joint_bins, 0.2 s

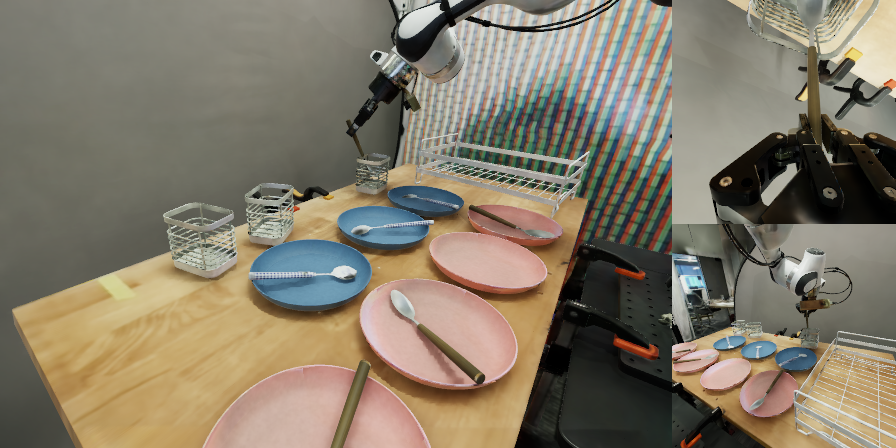R joints -43 54 40 -85 -8 154 -50, 814 -118 175, 50 29 -82, -53 85 -2, 13. Camera 230 630 319, 59 -69 -42, -75 -66 3

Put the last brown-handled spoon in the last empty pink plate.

127 120 132 132 129 117 132 1
